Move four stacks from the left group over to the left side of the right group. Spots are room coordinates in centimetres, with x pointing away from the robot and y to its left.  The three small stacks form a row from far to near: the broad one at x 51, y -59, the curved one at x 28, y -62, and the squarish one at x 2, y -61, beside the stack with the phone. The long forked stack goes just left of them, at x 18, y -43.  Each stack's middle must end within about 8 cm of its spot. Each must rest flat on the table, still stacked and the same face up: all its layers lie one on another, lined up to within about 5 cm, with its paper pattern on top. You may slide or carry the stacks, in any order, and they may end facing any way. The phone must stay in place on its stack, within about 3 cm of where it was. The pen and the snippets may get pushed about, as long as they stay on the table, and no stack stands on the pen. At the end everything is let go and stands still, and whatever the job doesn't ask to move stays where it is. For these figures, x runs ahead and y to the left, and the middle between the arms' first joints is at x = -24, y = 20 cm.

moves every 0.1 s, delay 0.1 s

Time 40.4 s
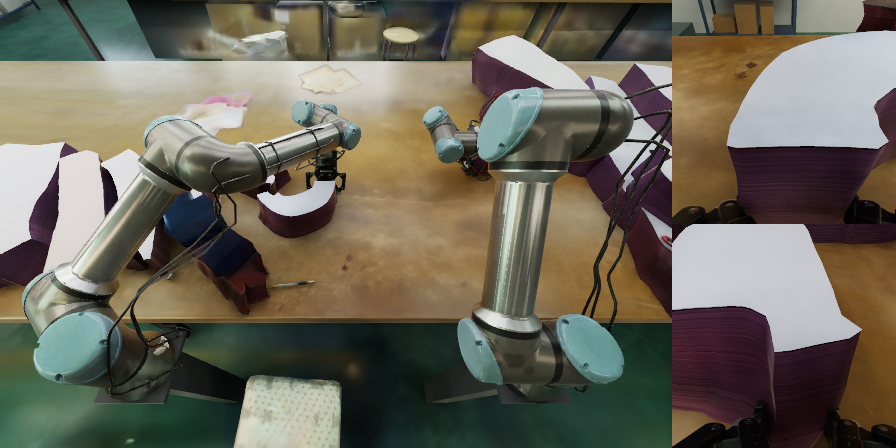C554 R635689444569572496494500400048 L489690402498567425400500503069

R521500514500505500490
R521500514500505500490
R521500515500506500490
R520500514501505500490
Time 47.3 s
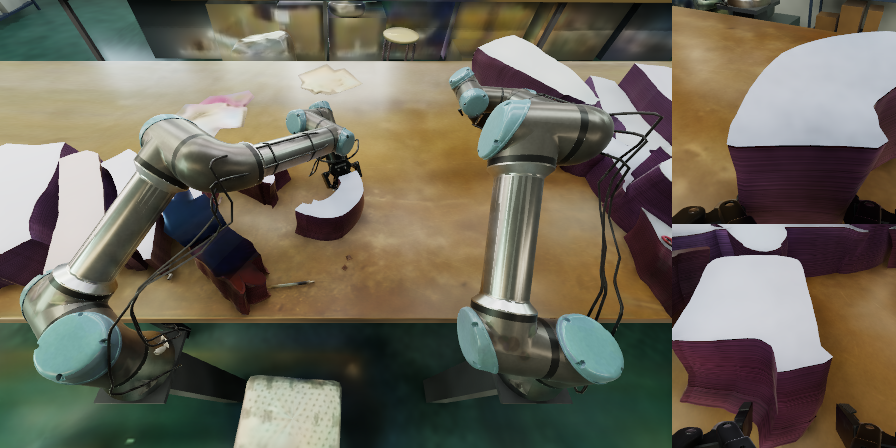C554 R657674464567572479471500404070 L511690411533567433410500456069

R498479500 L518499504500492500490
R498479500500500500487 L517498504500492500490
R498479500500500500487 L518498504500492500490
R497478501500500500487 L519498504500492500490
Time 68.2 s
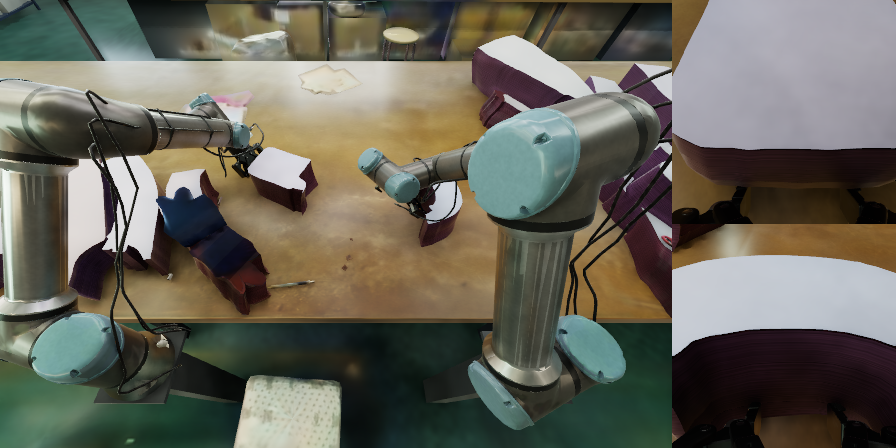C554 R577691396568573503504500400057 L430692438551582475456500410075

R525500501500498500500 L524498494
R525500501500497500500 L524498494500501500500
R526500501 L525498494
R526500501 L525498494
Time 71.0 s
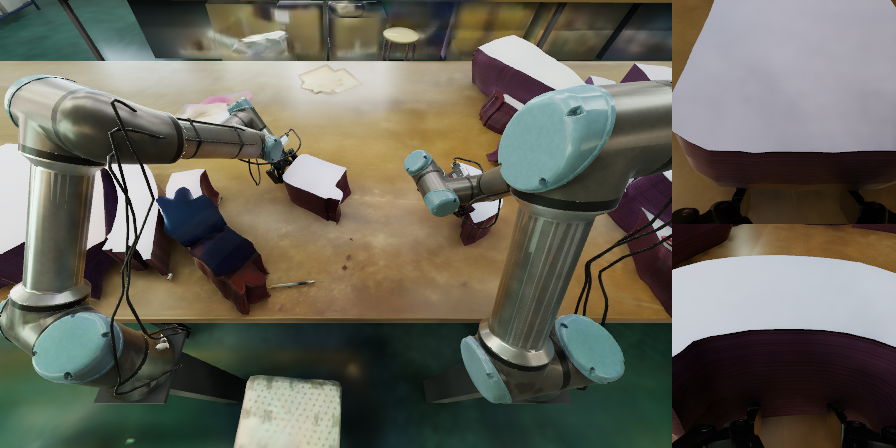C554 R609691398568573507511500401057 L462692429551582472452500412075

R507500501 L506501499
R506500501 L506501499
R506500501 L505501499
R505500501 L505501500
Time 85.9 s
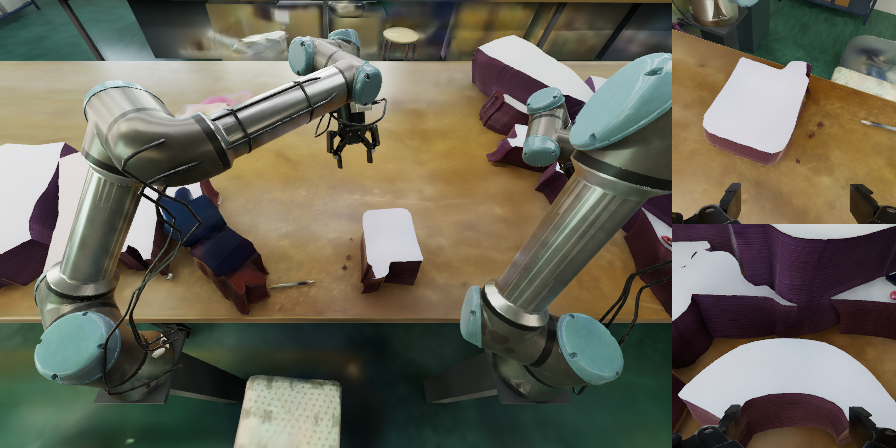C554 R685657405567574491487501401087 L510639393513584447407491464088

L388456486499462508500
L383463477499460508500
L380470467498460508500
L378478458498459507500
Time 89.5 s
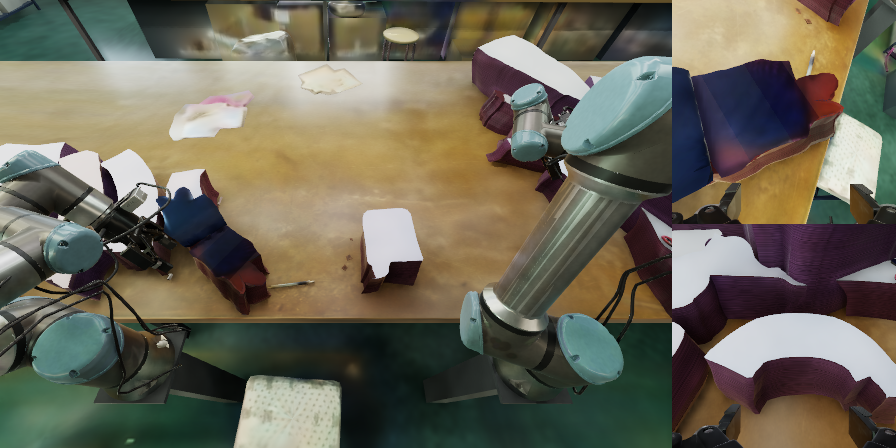C554 R667659413564577495490503401087 L398656329550585486536465413088

R369512524503495508500
R349512515502495508500
R375509509501496507500
R352509498500495507500
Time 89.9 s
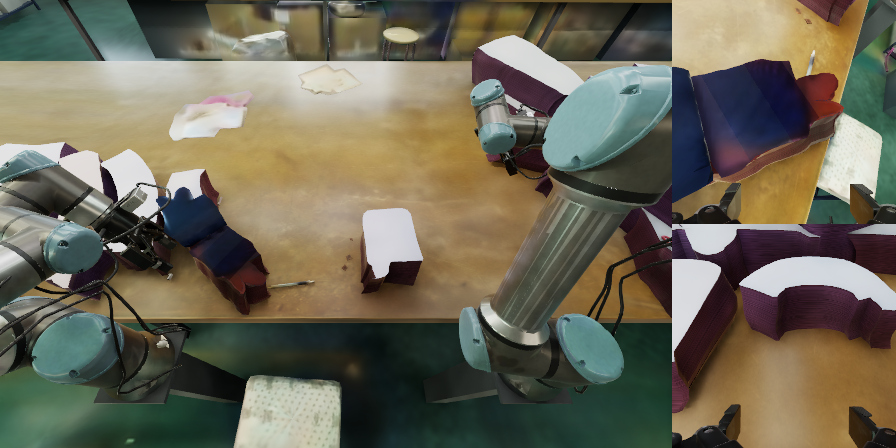C554 R640661419560580500493505400087 L398656329550585486536465413088

R390507495500497505500
R364507482499496506500
R397505483499497504500
R369504467499497504500
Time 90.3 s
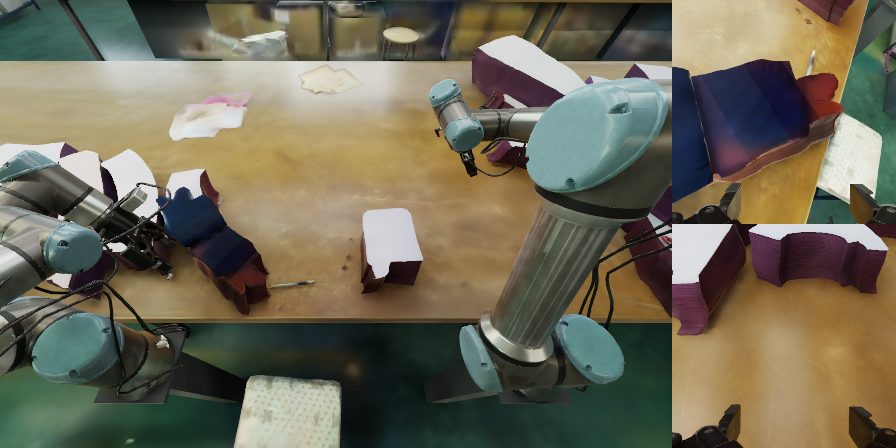C554 R609663419555583502496505400087 L398656329550585486536465413088

R400503471499498503500
R375502453498498503500
R405502461498498502500
R383500441497498502500
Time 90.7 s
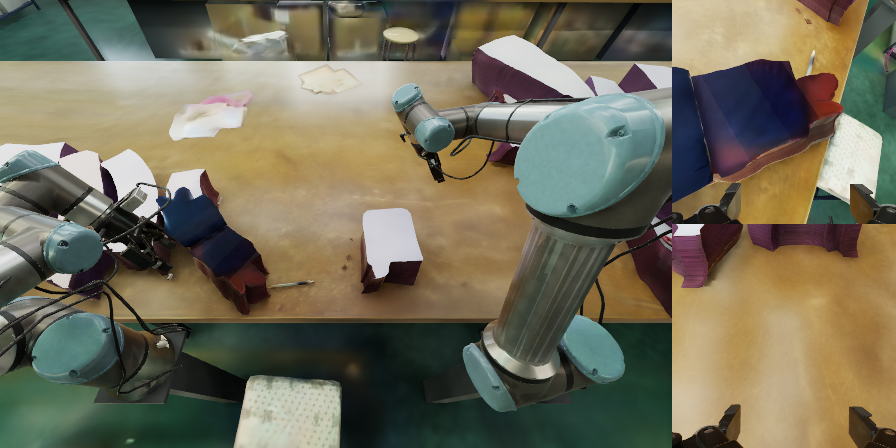C554 R578663410553585502498504400087 L398656329550585486536465413088

R412500452
R394498432
R386496414498499499500
R407496426
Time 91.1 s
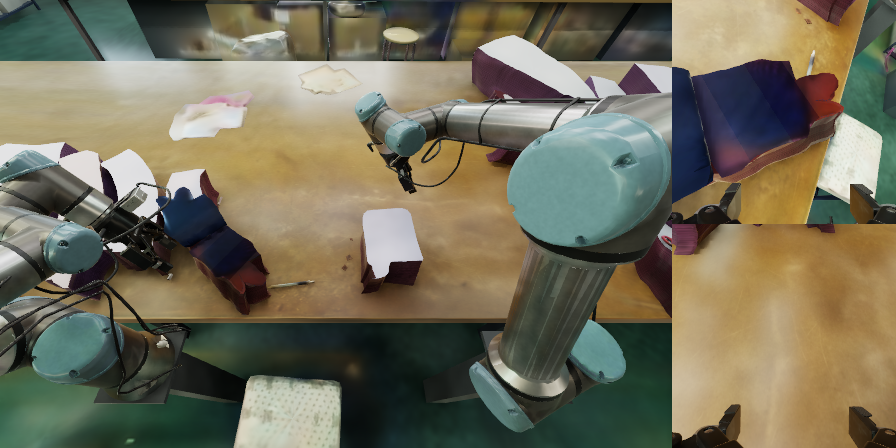C554 R556663399552586501499502400087 L398656329550585486536465413088

R405494412498499497500
R411493405498499496500
R432494423499499497500
R437493419499499496500
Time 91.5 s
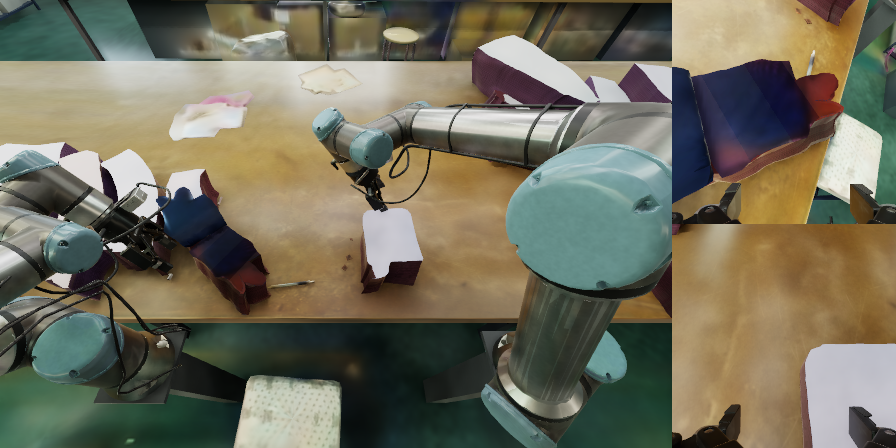C554 R530661376553584501500500400087 L398656329550585486536465413088

R446492423499499496500
R453493428500499496500
R464494441500499497500
R476496459
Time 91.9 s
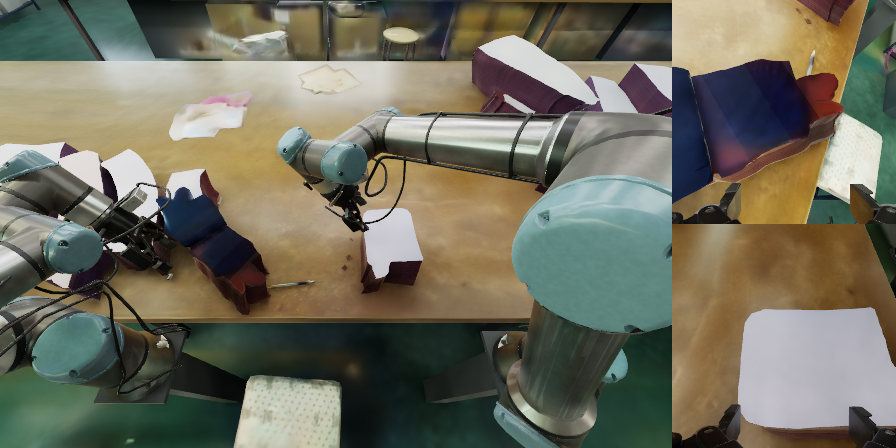C554 R519659361556583501501500400087 L398656329550585486536465413088

R486498475
R493500487
R497500494
R499501497
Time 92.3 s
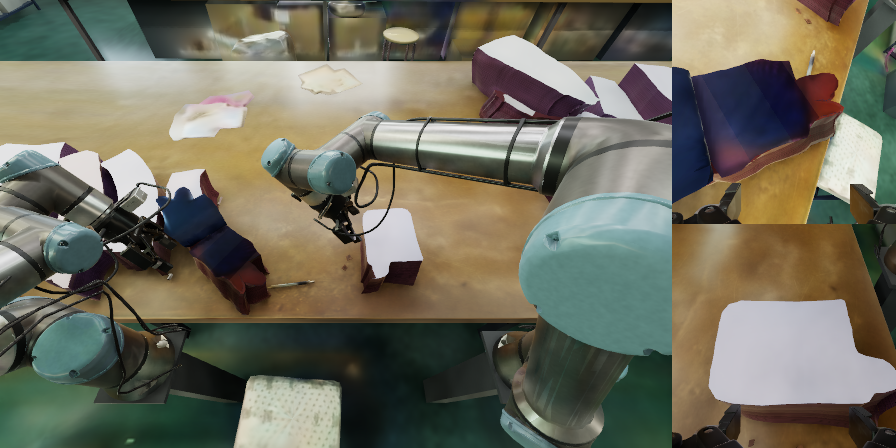C554 R514658353557582501502500400087 L398656329550585486536465413088

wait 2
R501501502
R501500502
R501500502
R501500502
hold
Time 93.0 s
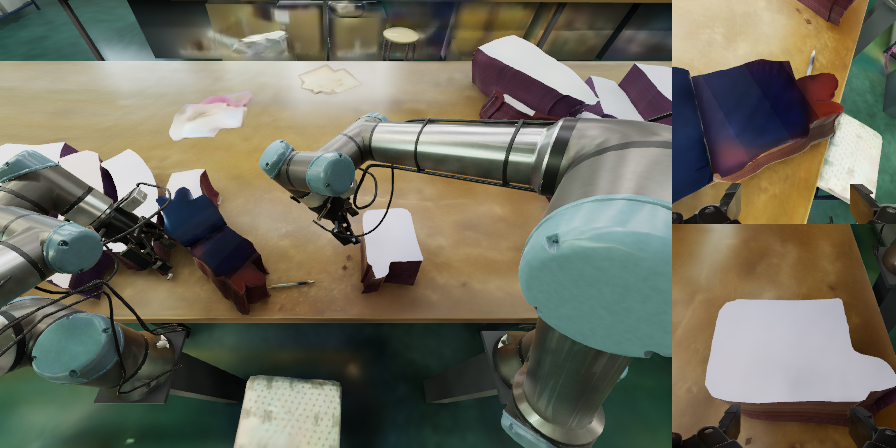C554 R514659353557582501502500400087 L398656329550585486536465413088

hold
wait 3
R500506500 L500506499
R500512500 L500511499
R499518500500501499500 L500517499
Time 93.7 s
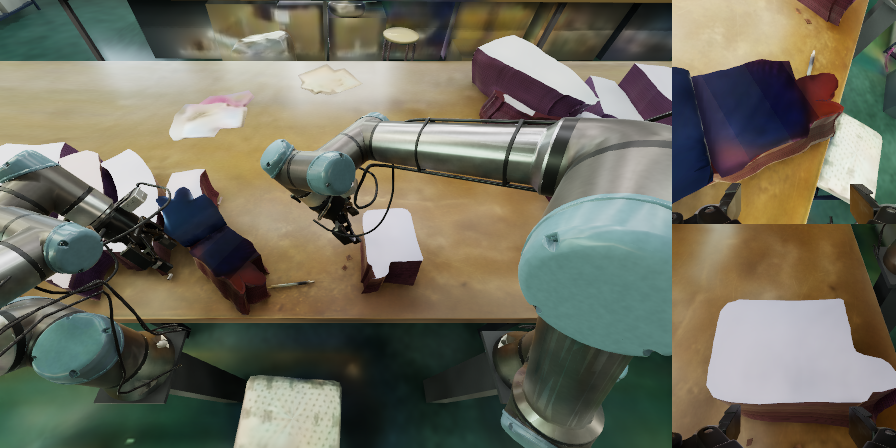C554 R514659353557582501502500400087 L398656329550585486536465413088

R499522500 L499521499500501500500
R499524500 L499523499
R499524500 L499524499
R499525500 L499524499
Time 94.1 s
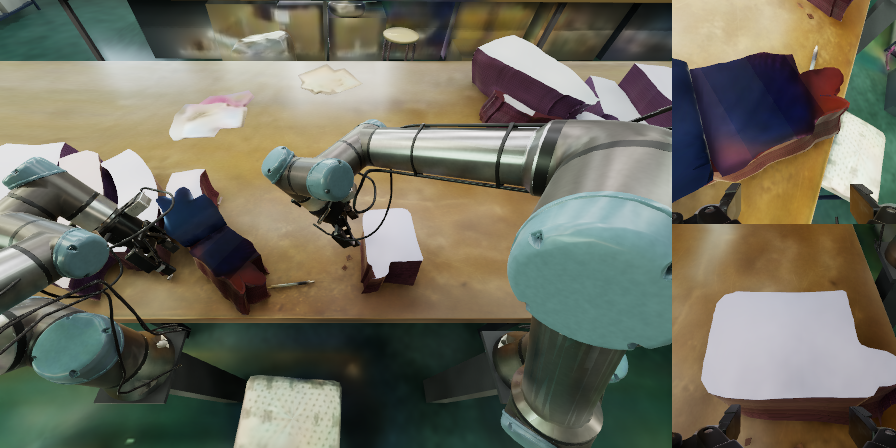C554 R514664353557582501501500400087 L398661329550585486535465413088

R499523500 L499522499501501501500
R499523500 L499522499
R499523500 L499522499
R499524500500501500500 L499523499
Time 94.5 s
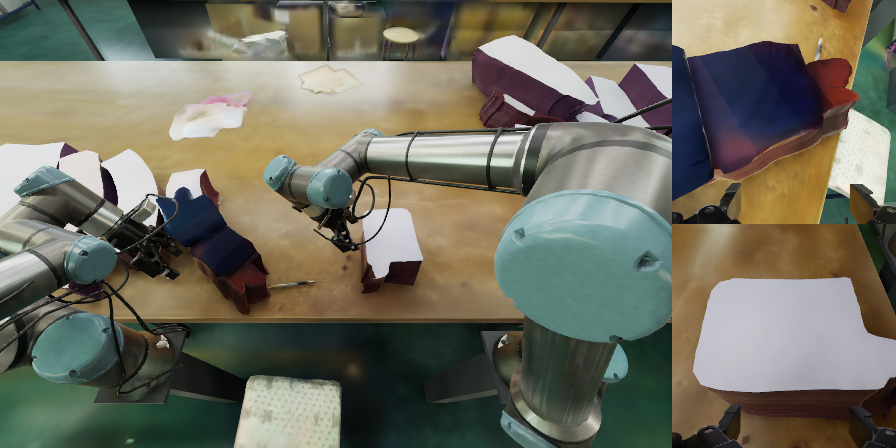C554 R514669353558582501501500400087 L398666329550586486535466413088

R499524499 L499524499
R499525499 L499524499
R499525499 L499525499500501500500
R499525500 L499525498
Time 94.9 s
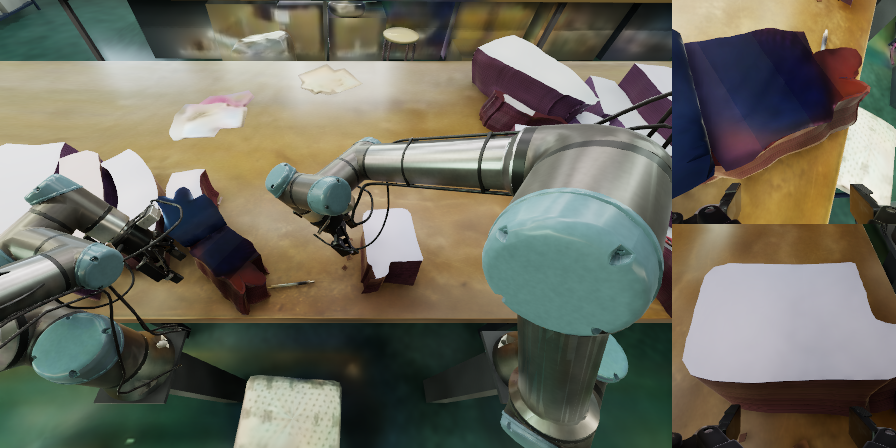C554 R514675353558582500500500400087 L398671328549586486535466413088

R499523500 L499523498
R499523500 L498522498
R499524500500501500500 L498522499500501501500
R499524500 L498523499
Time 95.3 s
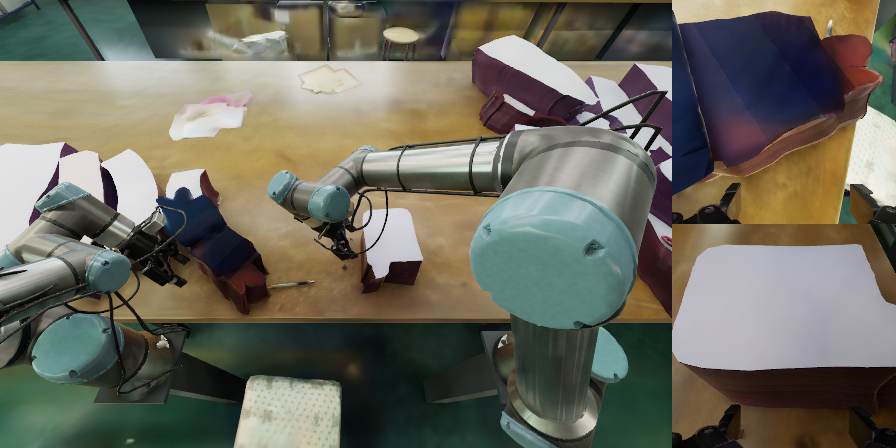C554 R514681353558582500500500400087 L398677328549586486534466412088

R499525499 L499523499
R500525500 L499524499
R500525500 L499524498
R500525500 L499524498500501500500
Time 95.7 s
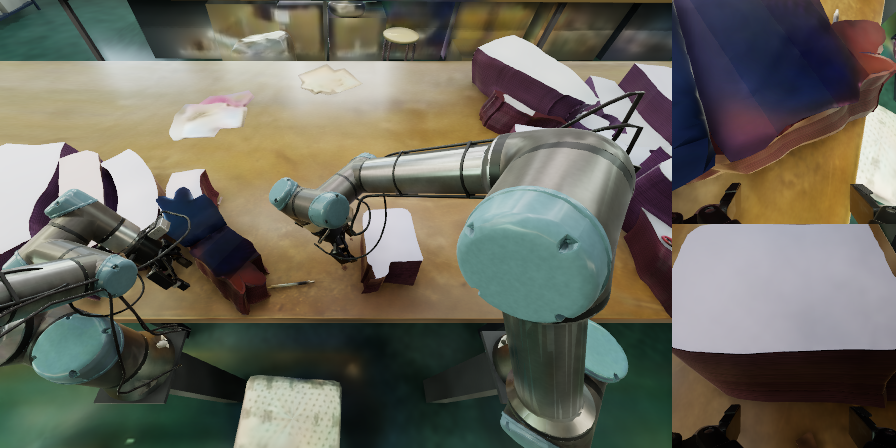C554 R514687353558582500499500400087 L398683328549586486534466412088

R499523500500501500500 L499522498
R505517500 L502517504502501499500
R511512499 L505512509505500497500
R517507499 L509507514507499495500
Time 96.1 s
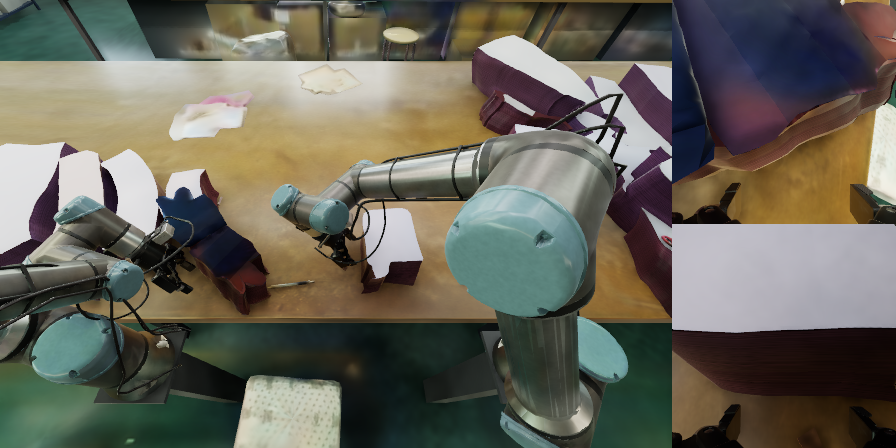C554 R514692353558582500499500400087 L398688328549586486533467412088

R521504499 L511505517508498494500
R523500500 L512503518509497493500
R522499500 L511502517508497494500
R522499500500501500500 L511502518509497494500
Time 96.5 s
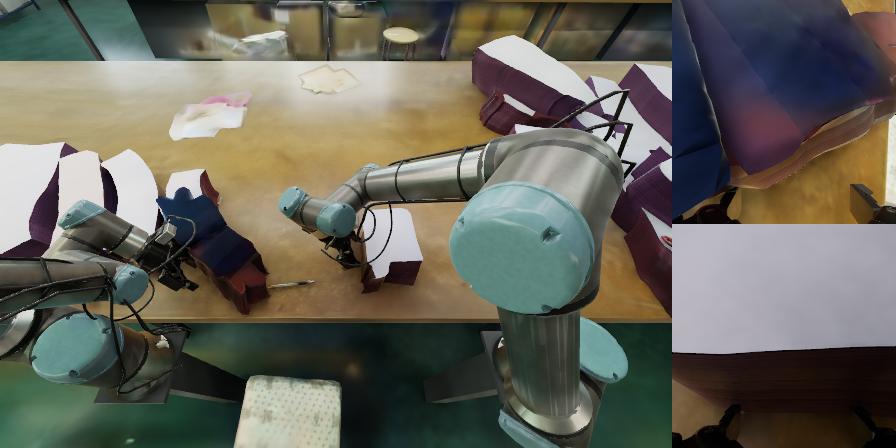C554 R518693353558582499499500400087 L400689332553585492533471410088

R523499500 L511501519509497494500
R523499500 L512501520509498494500
R524499500500502500500 L512501521510498494500
R524498500 L513501522510498494500
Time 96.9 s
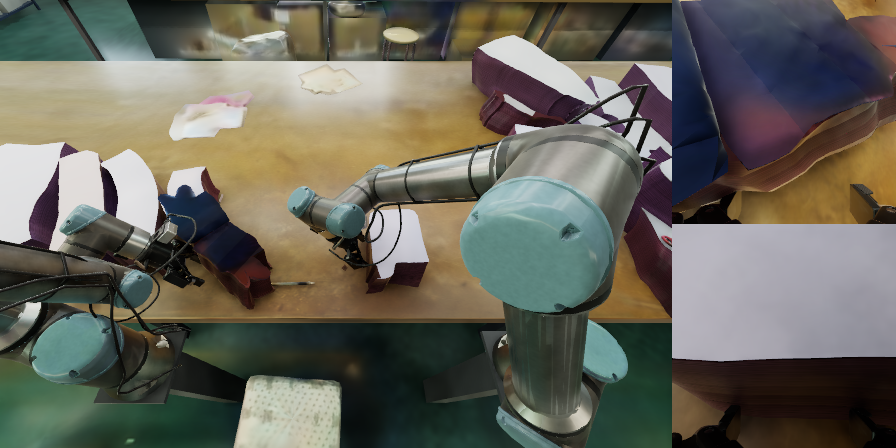C554 R524693353558582499498500400087 L403689336557582499533476409087

R522498500 L512501520509498494500
R521498500 L511501520508498496500
R519499500 L511502521508499498500
R518499500 L511502521507499500500
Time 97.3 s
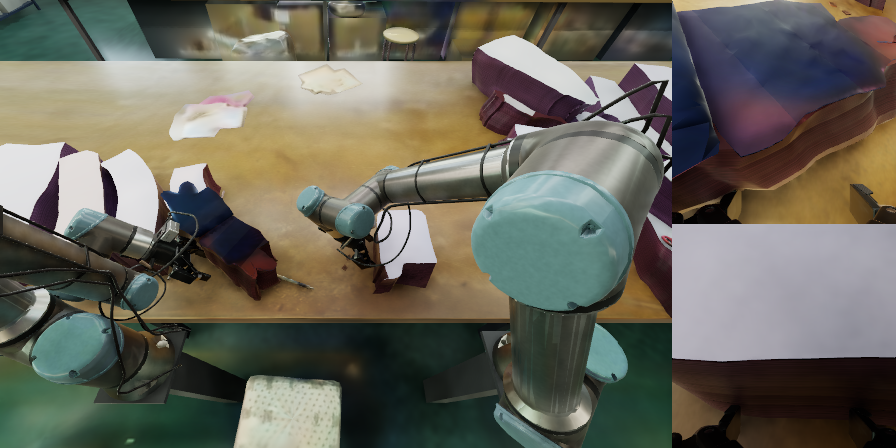C554 R529693353558581498497500400087 L406690341560579506534481408087

R518499500 L511502523507499501500
R517499500500501501500 L511502524507499502500
R517499500 L511502524507499502500
R517499500 L511502524507499502500
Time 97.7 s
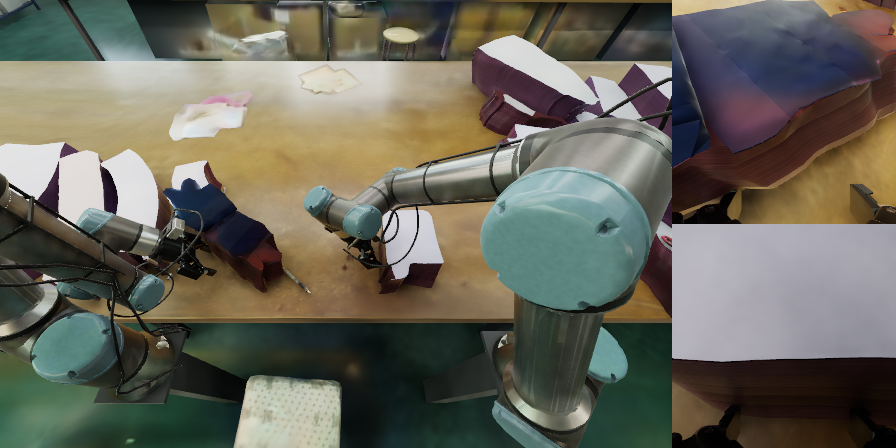C554 R534693353558582498496500400087 L408691346560579511535486407087

R517499500 L511502524507499502500
R514499500 L509502520506499502500
R515499500 L507502520506499502500
R516499500500501500500 L505502521505498502500
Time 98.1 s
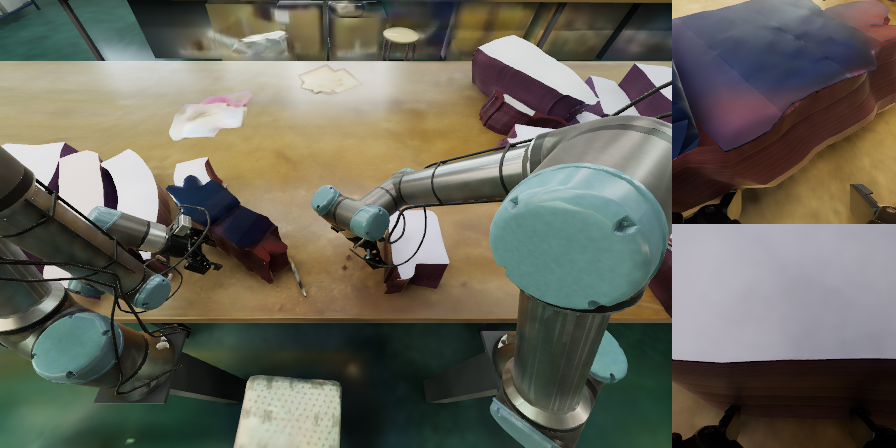C554 R538693353557582497496500400087 L410691351558580515536491407087

R518499500 L504501523505497502500
R519499499 L503501525505496502500
R520499499 L503501526505496502500
R521499499 L503501527505496502500
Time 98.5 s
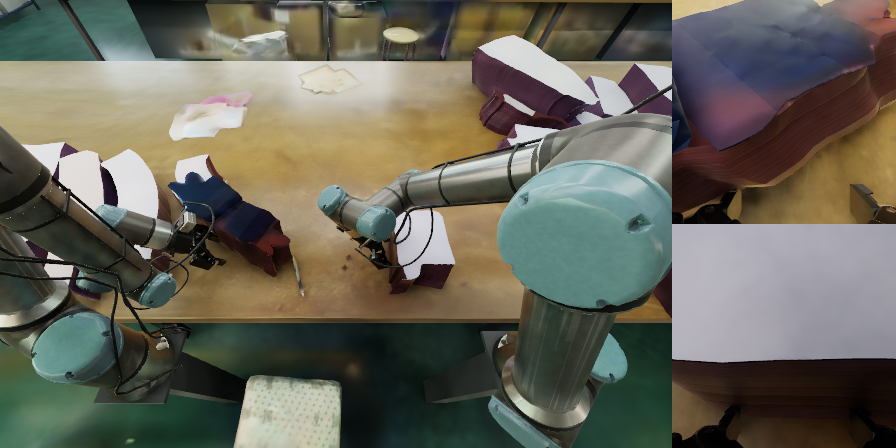C554 R542693352557582497495500400087 L412692356557580519538496407087

R519499499 L503501524505497501500
R519498499500501500500 L499501523504496501500
R519498499 L495500523503495500500
R520499499 L491500523502493500500
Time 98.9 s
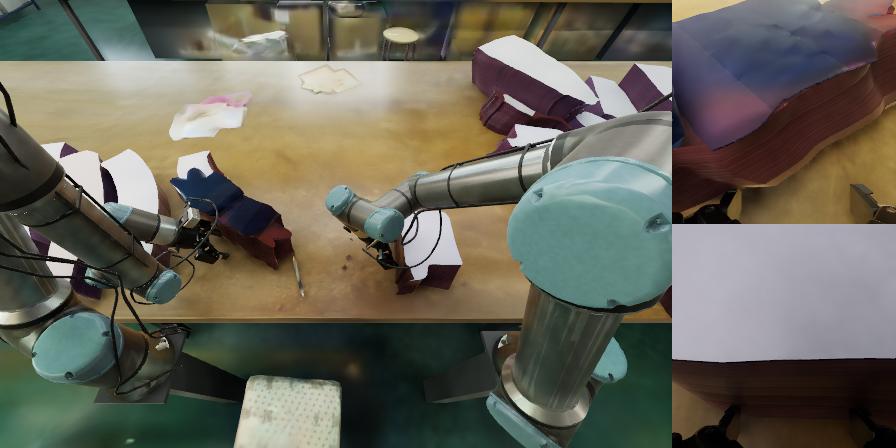C554 R546693352557582497495500400087 L412692362555580524540499409087

R520499500 L488500523501492500500
R520499500 L486500523500492500500
R520499499 L486500523500492500500
R519499499500501500500 L486500521500492500500
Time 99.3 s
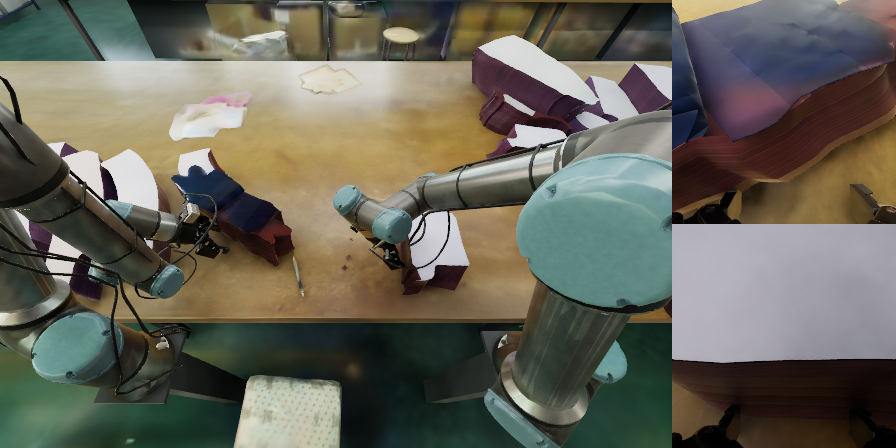C554 R552693352557582496494500400087 L409693368553580528546500411087

R519499499 L485500520500492500500
R518499499 L483500519500492500500
R518499499 L482500518500492500500
R517499499 L481500518500493500500
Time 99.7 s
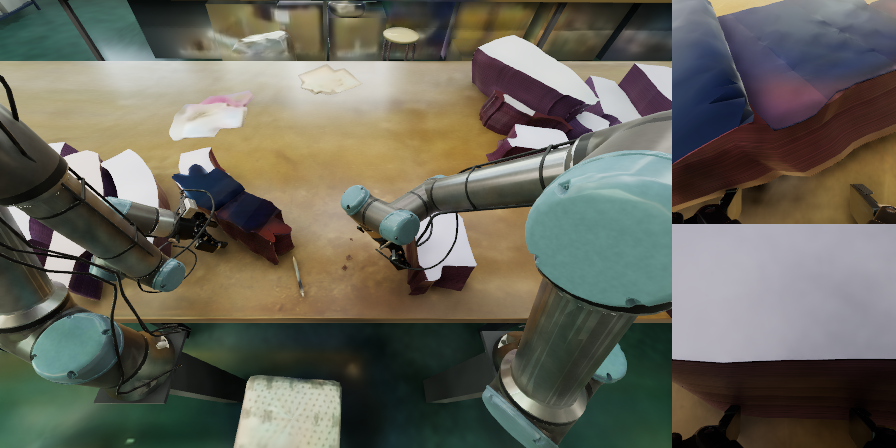C554 R556693351557582496493499400087 L406693372552580531551500414087

R517499499 L480500517500493500500
R517499499 L480500516500493500500
R517499500501501500500 L479500516500492500500
R517499500 L479500516500492500500
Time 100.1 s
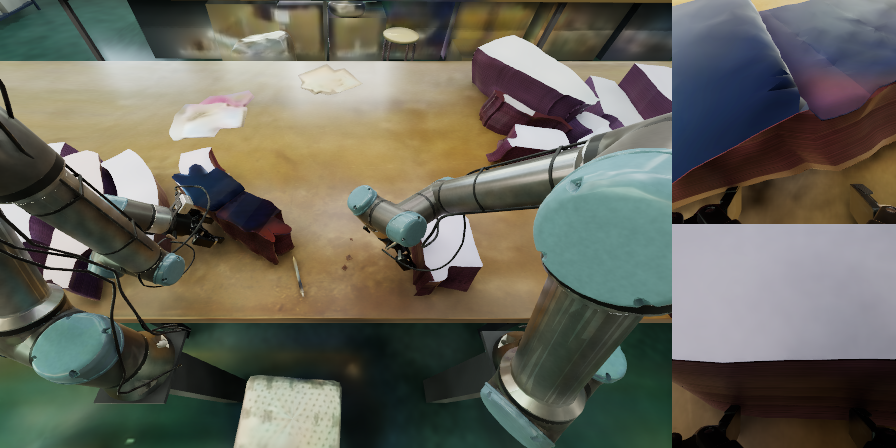C554 R560693351557582496493499400087 L402692376550580534556500417087

R514499500 L483500513500493500500
R514499499 L485500514500494500500
R514499499 L486500515500495500500
R515499499 L486500517500496500500
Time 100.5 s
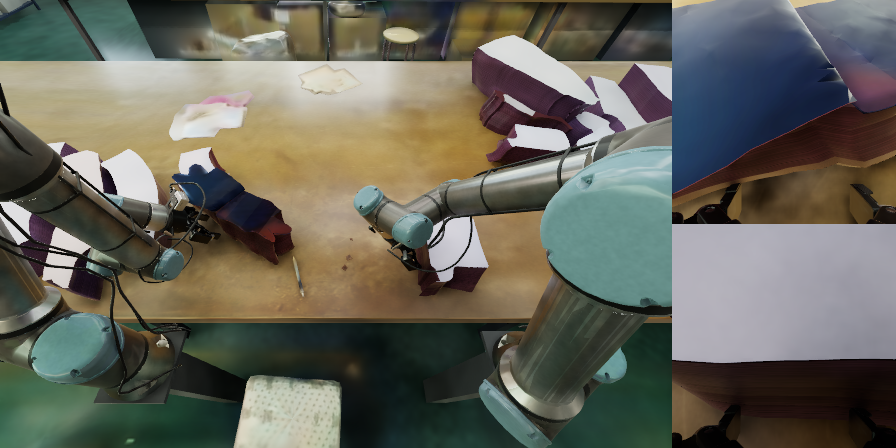C554 R564693351557582496493500400087 L398692379548580537561500421087

R516499499 L485500518500496500500
R517499499 L484500519500496500500
R517499499 L484500520500495500500
R517499499500501500500 L484500521500495500500
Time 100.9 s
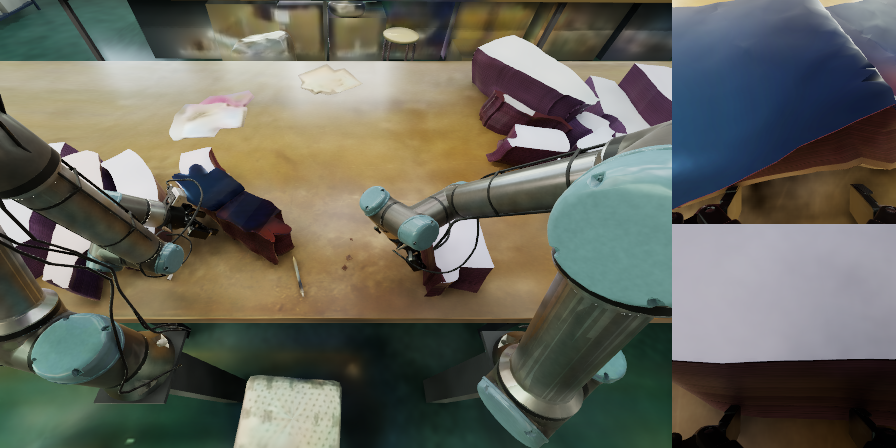C554 R567693350557582496492500400087 L394692383547580538563500423087

R517499499 L484500521500495500500
R518499499 L487500522500497500500
R519499499 L491500523
R520499499 L494500524
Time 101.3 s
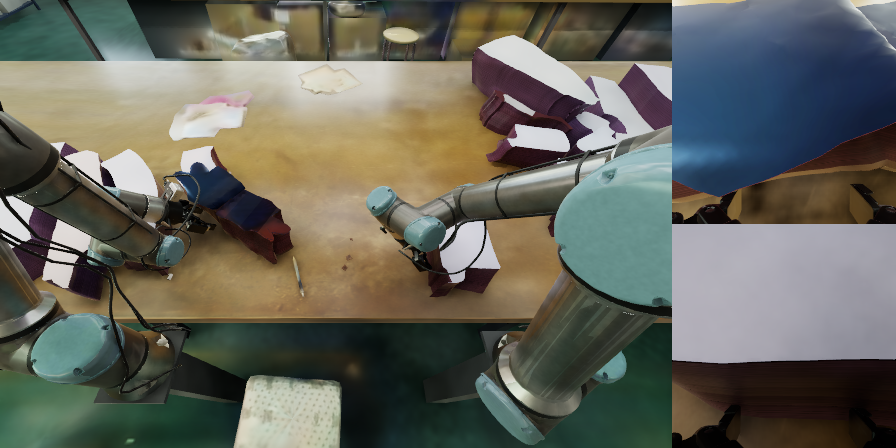C554 R572693350558582495492500400087 L391692389545580540566500425087

R521499499 L496500525
R521499499 L497500526
R521499499 L497500526
R519499499 L498500524
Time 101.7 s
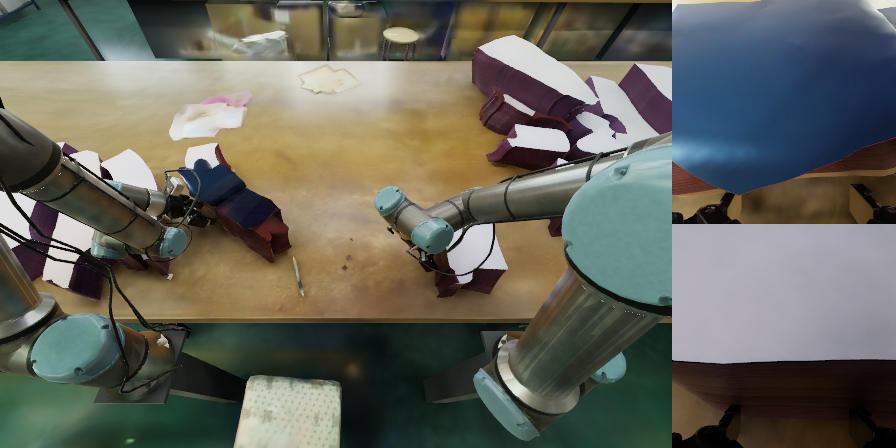C554 R577693350557582495492500400087 L390692394545580540566500425087

R518499499500501500500 L501500523500501500500
R518500499 L503500522500502501500
R518500499 L506500522500503500500
R518500498 L508500523500504500500
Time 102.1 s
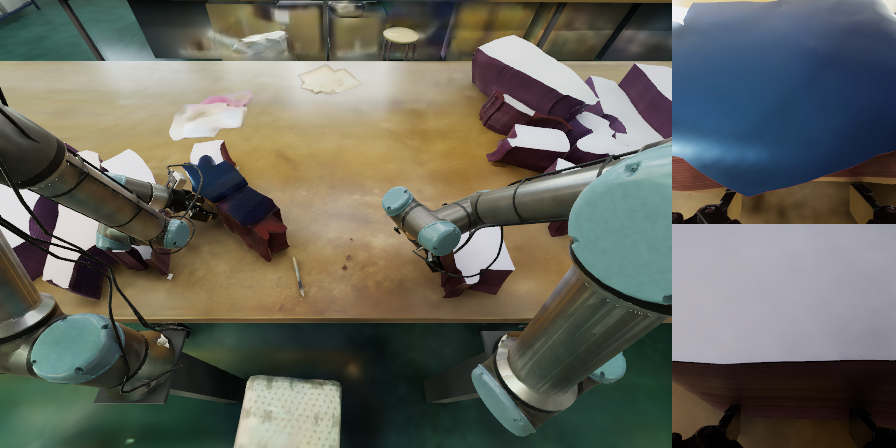C554 R581693349557582495491500400087 L390693400545580540566500425087

R518499498 L509500523500504500500
R517499498 L510500523500505500500
R517499499 L510500523500505500500
R517499499 L510500523500505500500
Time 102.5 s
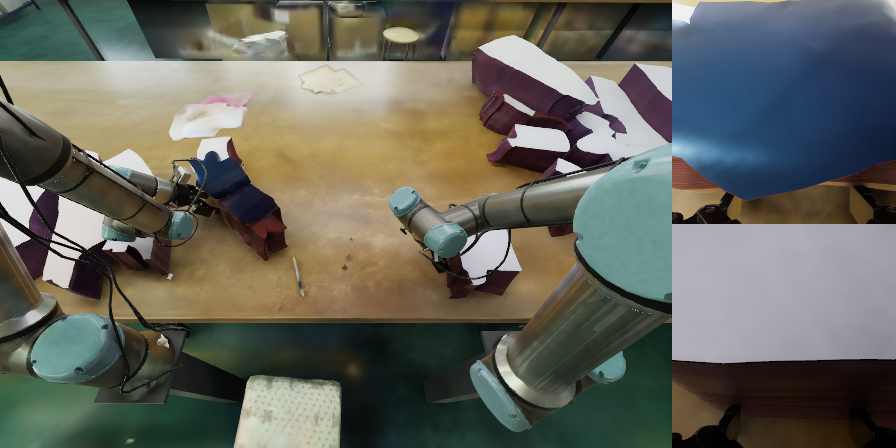C554 R585693349557582494491500400087 L392693405546580538564500423087

R513499499 L508500518500503500500
R512499499 L509500516500503500500
R512499499 L510500514500503500500
R511499499 L511500513500503500500
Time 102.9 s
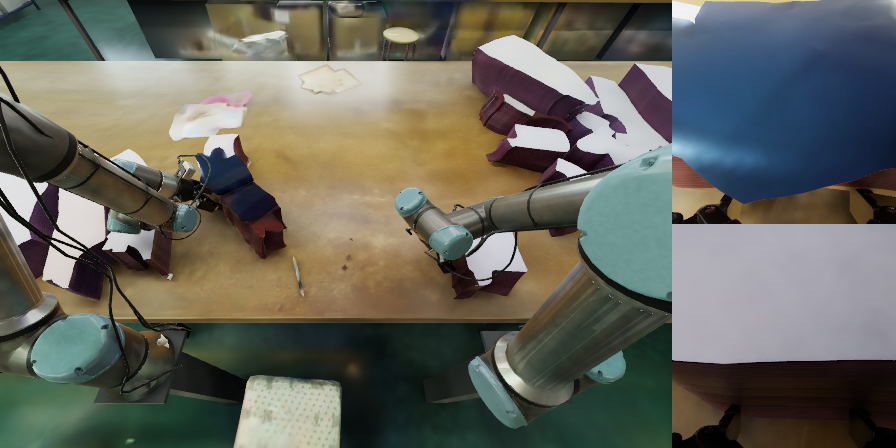C554 R589693348557582494491500400087 L394693410548580537561500421087

R511499499 L512500513500504500500
R511500499 L511500512500504500500
R510500499 L511500511500503500500
R509500500 L510500510500503500500
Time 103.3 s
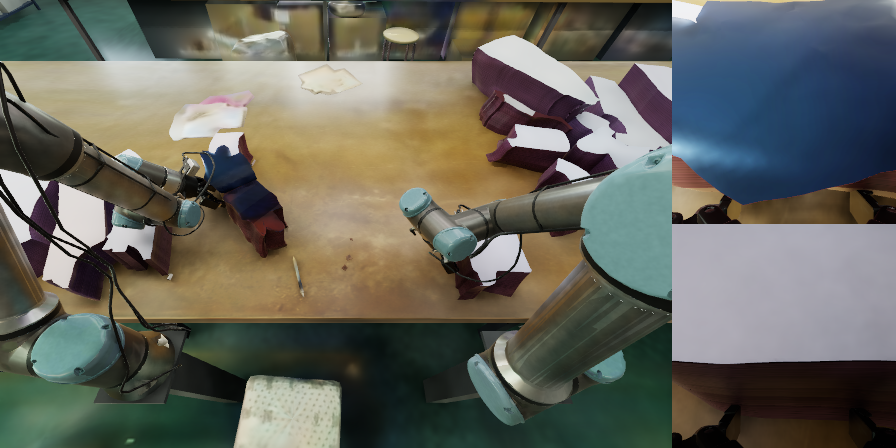C554 R591693348557582494491500400087 L397693413549580535559500419088

R508499500 L509500509
R507499500 L508500508500503500500
R507499500 L507500508
R506499500 L507500507
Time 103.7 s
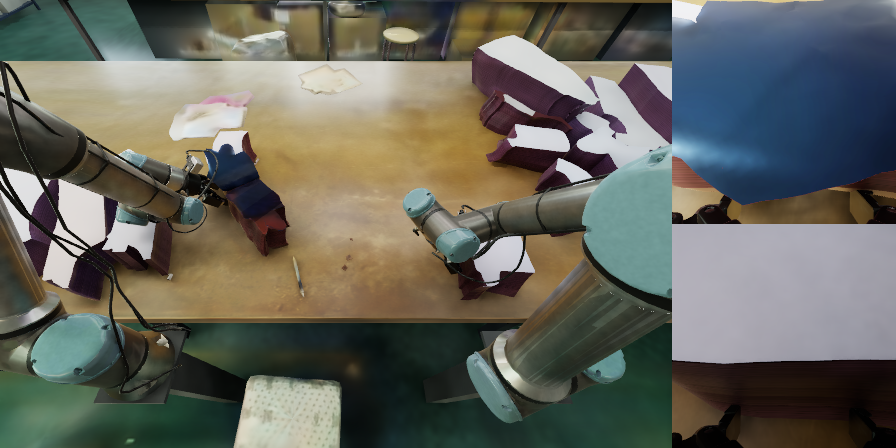C554 R594693348557582494491500400087 L399693415549580534557500418088

R506499500 L506500506
R505499500 L506500506501502500500
R504499500 L505500505
R504499500 L505500505
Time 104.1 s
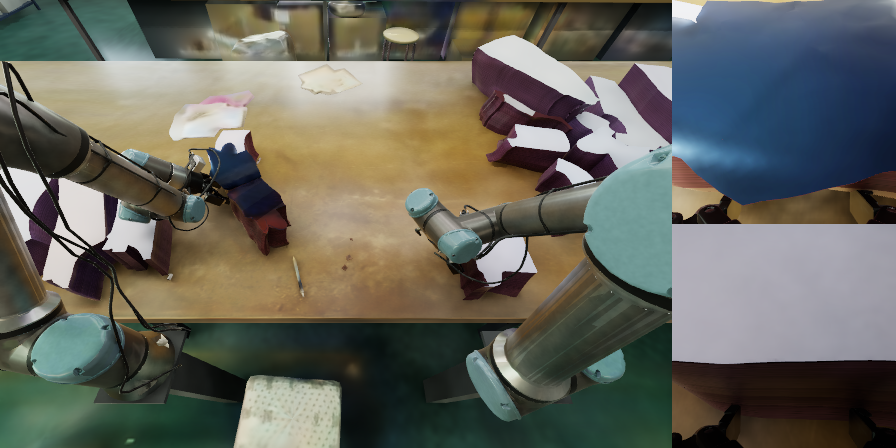C554 R595693348557582494491500400087 L400693416550580534556500417088

R504500500 L505500504
R503500500 L504500504
R503500500 L504500504
R503499500 L504500504500501500500
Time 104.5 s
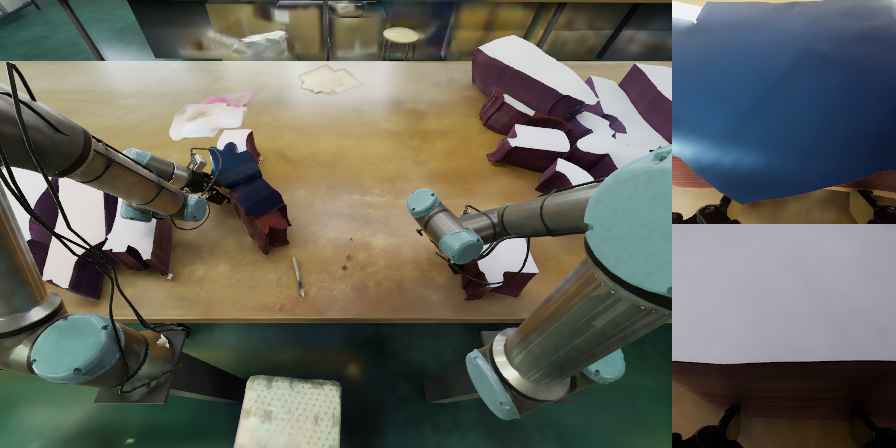C554 R596693348557582495491500400087 L401693417550580534555501417088

R503499500 L504500504
R503499500 L504500503
R503499500 L504500503500502500500
R503499500 L504500503
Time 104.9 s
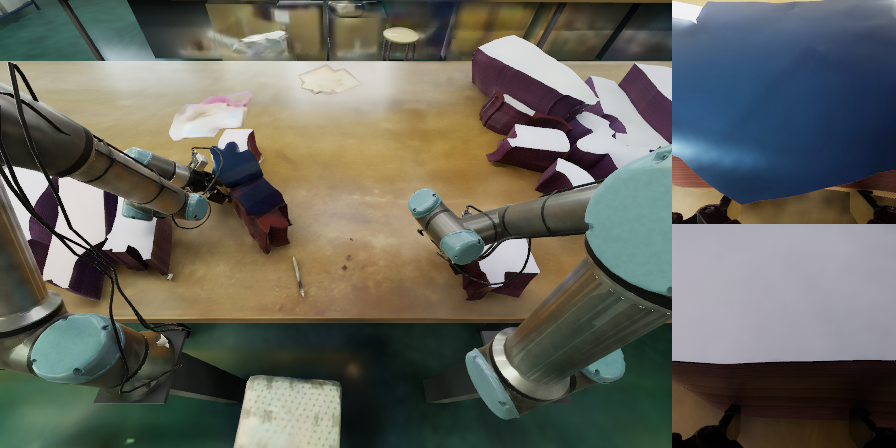C554 R596693347557582494491500400087 L401693418550580534555501416088

R503499500 L504499503
R503499500 L504500503
R502500500 L503500503
L503500502
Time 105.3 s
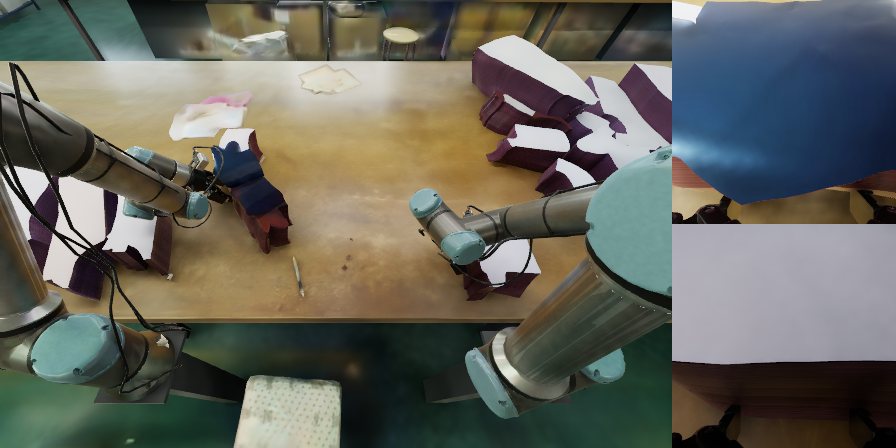C554 R597693347557582494491500400087 L402693419550580533554501416088

L502500501
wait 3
R506499500 L502499504500502500500
R512499499 L503499507500504500500
R518499498 L504499510500506500500
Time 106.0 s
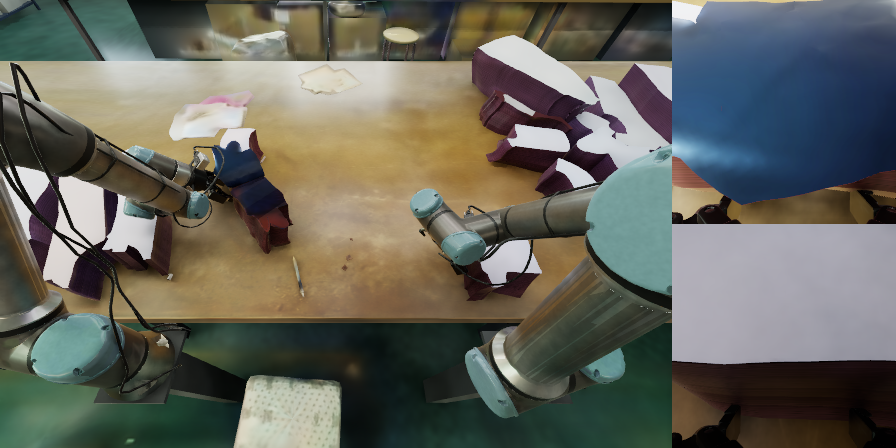C554 R598693347557582495491500400087 L402693419550580533554501416088

R521499497 L505499512500508500500
R523499497 L504499513500508499500
R524500496 L504499514500508499500
R524500496 L504499514500508499500
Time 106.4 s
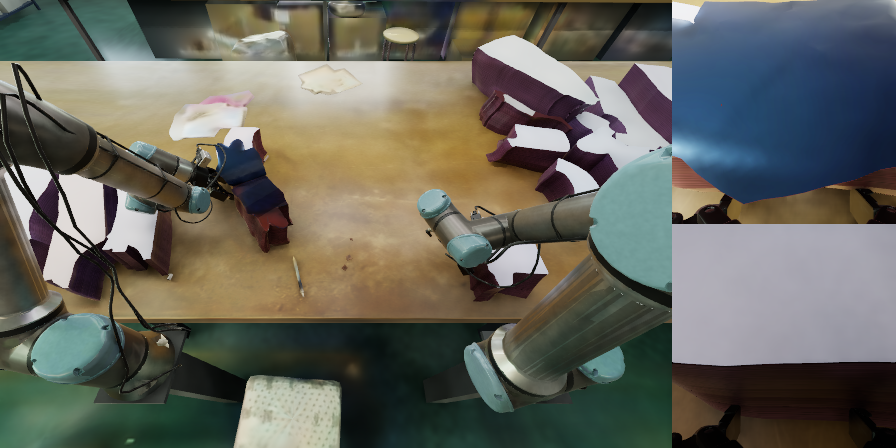C554 R602693347557582495491500400087 L404693422552580529549500413088

R524500496 L504499515500508500500
R519500497500500501500 L503500512500506500500
R519500497 L505500511500507500500
R520500498 L506500511500507500500
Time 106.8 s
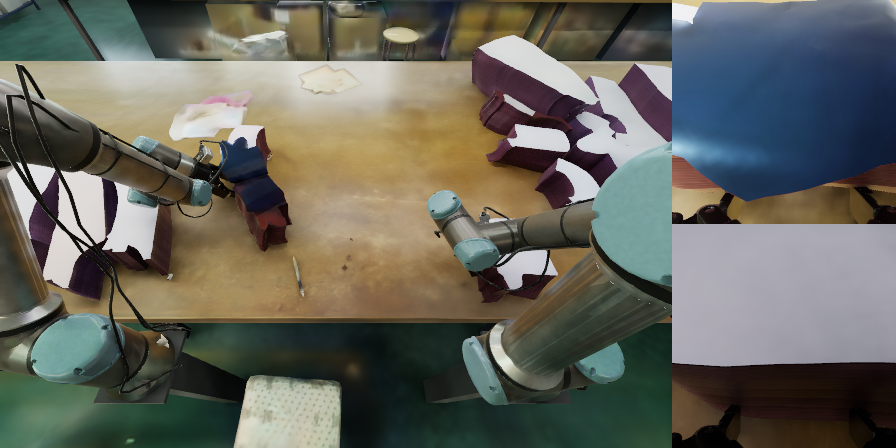C554 R609693346557582495491500400087 L405692425555580525542500409088

R521500498 L508500512500507500500
R523500497 L509500512500508500500
R524500497 L509500513500508500500
R524500497 L510500513500508500500
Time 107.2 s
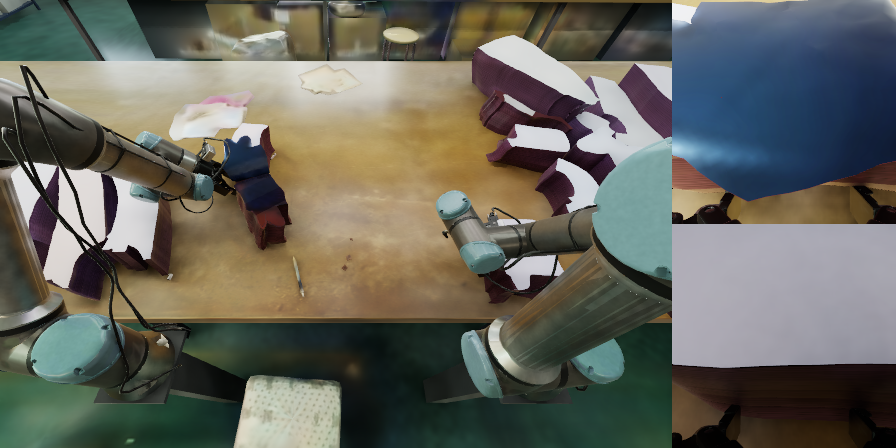C554 R613693345557582495491500400087 L406693427556580523538500407088

R524500497 L510500513500508500500
R524500497 L511500513500508500500
R519499498 L509500510500507500500
R519499498 L511500509500506500500
